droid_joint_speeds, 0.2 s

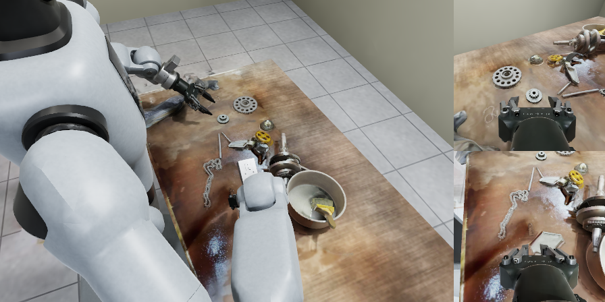R joints -12 32 -63 119 34 -41 -24, 297 -75 74, 6 46 -89, 99 -11 1, 26. L joints 116 -52 -54 -109 -25 16 31, 349 351 61, 69 -36 -63, -47 -88 -1, 68. Camera 117 -453 849, 21 58 -79, 94 -34 0

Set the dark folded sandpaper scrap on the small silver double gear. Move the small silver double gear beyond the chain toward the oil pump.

[0.16, 0.25, -0.22, -0.12, 0.13, 0.00, 0.13, 0.75, -0.06, 0.02, 0.07, 0.07, 0.01, -0.01, 0.01, 0.33]
